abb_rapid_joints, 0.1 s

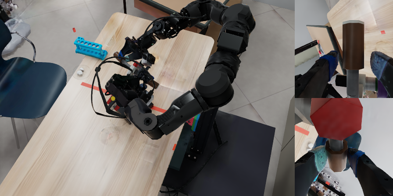R joints 58 39 -71 99 -22 35 -17, 389 3 278, 64 54 -55, 36 42 83, 25. L joints -63 -43 72 79 59 10 -79, 256 49 249, -33 -71 -62, 41 48 -77, 40. Camera -20 739 1240, 21 -52 -83, -93 -38 0
T_ROB_R: MoveAbsJ [57.9,38.7,-70.5,98.9,-21.7,35.1,-16.9], vmax, fine, tool0;
T_ROB_R: g_MoveTo 24.8;
T_ROB_L: MoveAbsJ [-62.8,-43.2,72.3,79.4,59.1,9.6,-78.7], vmax, fine, tool0;
T_ROB_L: g_MoveTo 39.9;

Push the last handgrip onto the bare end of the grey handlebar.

T_ROB_R: MoveAbsJ [57.7,38.7,-70.6,98.9,-21.9,34.8,-17.7], vmax, fine, tool0;
T_ROB_R: g_MoveTo 0.0;
T_ROB_L: MoveAbsJ [-64.1,-44.5,71.5,78.5,57.7,10.0,-81.4], vmax, fine, tool0;
T_ROB_L: g_MoveTo 46.2;
